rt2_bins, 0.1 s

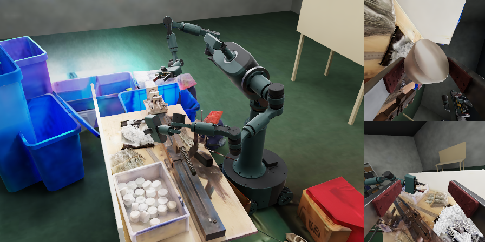R 454 -137 385, 73 68 1, 65 -70 -29, 66. L 618 99 232, 35 -85 -39, 23 -32 92, 55. Camera 928 1533 1268, -29 -77 -56, -94 35 0

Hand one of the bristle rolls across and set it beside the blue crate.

0 128 128 128 128 128 128 60 122 122 131 122 134 127 126
